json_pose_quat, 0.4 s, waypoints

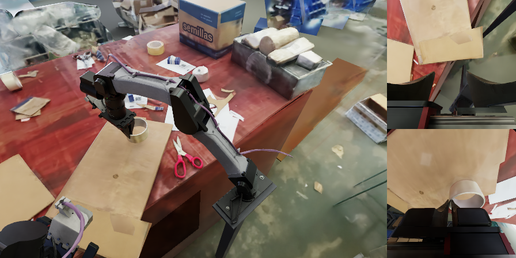R 402 -120 113, 17 7 -98, 30 -95 -1, 6. L 132 158 145, 43 -46 -77, -87 -45 -22, 86. Camera -132 6 697, 51 -42 -75, -63 -77 0
{"right": {"position": [0.402, -0.120, 0.113], "rotation": [0.021, -0.984, -0.153, -0.089], "gripper": 0.006}, "left": {"position": [0.132, 0.158, 0.145], "rotation": [0.077, 0.784, -0.521, 0.328], "gripper": 0.086}}

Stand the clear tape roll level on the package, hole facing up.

{"right": {"position": [0.404, -0.114, 0.079], "rotation": [0.010, -0.985, -0.155, -0.073], "gripper": 0.000}, "left": {"rotation": [0.077, 0.785, -0.520, 0.329], "gripper": 0.087}}
